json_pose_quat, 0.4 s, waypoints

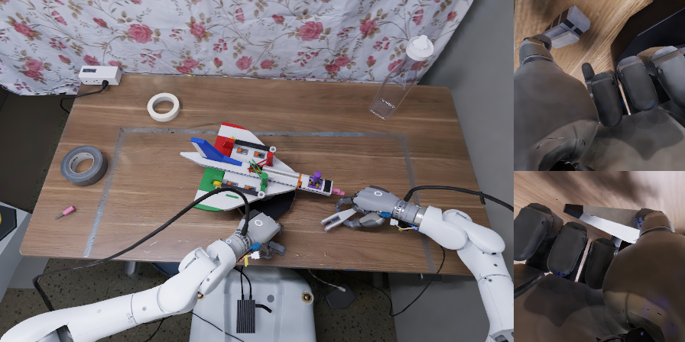R 428 -263 50, -18 47 -86, -91 -40 -2, 23, tips -37 -152 231, -36 -185 234, -13 -144 135, 8 -147 132, 28 -154 129. L 343 -48 56, -2 -13 -99, 94 -34 2, 48, tips -64 138 226, -65 198 227, -25 147 126, -5 154 128, 13 161 121. Camera 149 4 947, 43 0 -90, 2 -100 1
{"right": {"position": [0.428, -0.263, 0.050], "rotation": [0.152, -0.811, 0.525, 0.211], "gripper": 0.023, "thumb": [-0.037, -0.152, 0.231], "index": [-0.036, -0.185, 0.234], "middle": [-0.013, -0.144, 0.135], "ring": [0.008, -0.147, 0.132], "little": [0.028, -0.154, 0.129]}, "left": {"position": [0.343, -0.048, 0.056], "rotation": [0.046, 0.819, 0.571, -0.045], "gripper": 0.048, "thumb": [-0.064, 0.138, 0.226], "index": [-0.065, 0.198, 0.227], "middle": [-0.025, 0.147, 0.126], "ring": [-0.005, 0.154, 0.128], "little": [0.013, 0.161, 0.121]}}

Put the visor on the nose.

{"right": {"rotation": [0.152, -0.811, 0.525, 0.210], "gripper": 0.000, "thumb": [-0.037, -0.151, 0.231], "index": [-0.035, -0.185, 0.234]}, "left": {"position": [0.343, -0.051, 0.013], "rotation": [0.040, 0.819, 0.571, -0.045], "gripper": 0.047, "index": [-0.065, 0.197, 0.227]}}
